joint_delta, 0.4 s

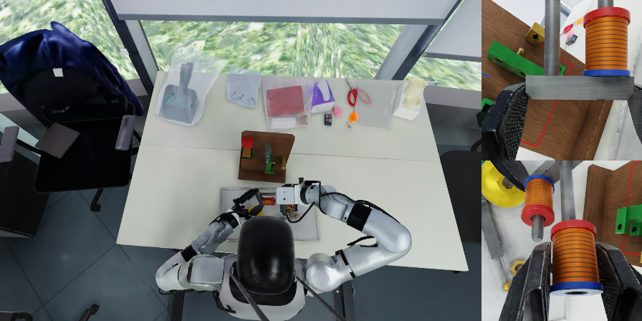R joints -129 -85 108 -38 64 29 30, 247 -67 177, 27 50 -82, 94 6 35, 29. L joints -2 45 -33 -38 26 8 -3, 244 9 126, 69 -72 -8, -46 -36 -81, 64. Camera -33 51 1038, 41 2 -91, 4 -100 -1

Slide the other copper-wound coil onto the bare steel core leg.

R507518500498509501481485 L500500500500500500500486
